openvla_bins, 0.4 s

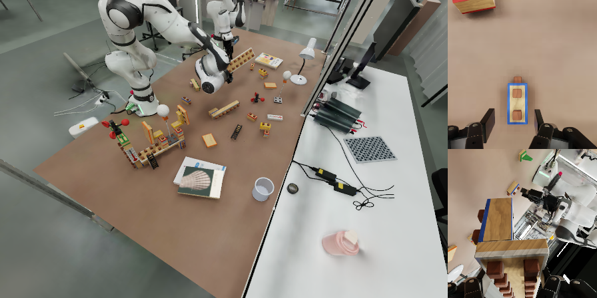R 34 -532 1171, 32 -62 71, -50 -75 -43, 64. L 53 -799 1587, 17 67 72, -44 71 -56, 54. Camera 860, 6 -60 -80

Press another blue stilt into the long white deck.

127 128 128 128 128 128 67 133 145 145 129 127 126 156
